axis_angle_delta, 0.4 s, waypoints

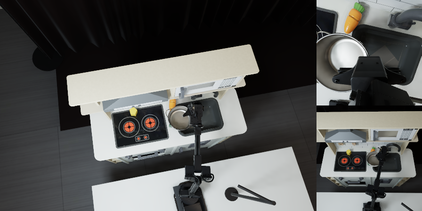R 361 -100 174, 14 2 -99, 16 -99 0, 6. Camera 109 130 1308, 28 -7 -96, -25 -97 0

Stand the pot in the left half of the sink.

position: 1.2 -5.7 -2.9; rotation: 0.00 0.05 1.00 8.3; gripper: 0.0
